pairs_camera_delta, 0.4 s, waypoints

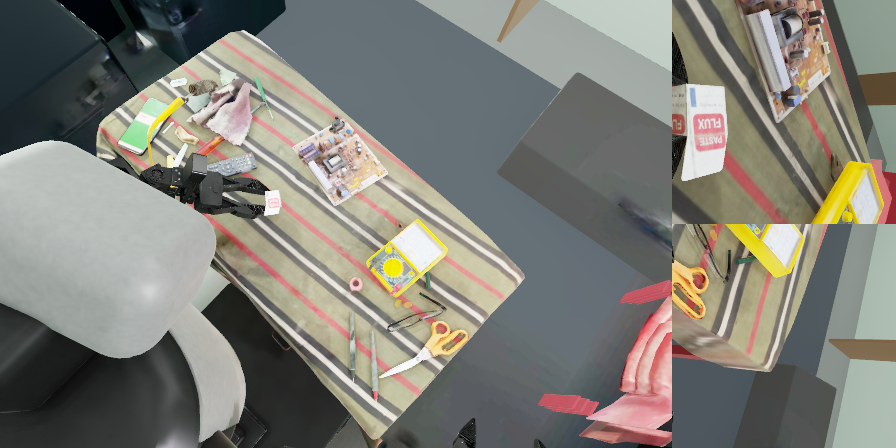R 263 314 663, 26 -53 81, 95 28 -12, 92. L -160 -54 995, 86 11 49, 7 94 -33, 31. Camera 946, 0 -35 -94

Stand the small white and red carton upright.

L: position x=-1 y=+2 z=+3 rotation rx=-0.5 ry=+0.1 rz=-0.3 grip=-3
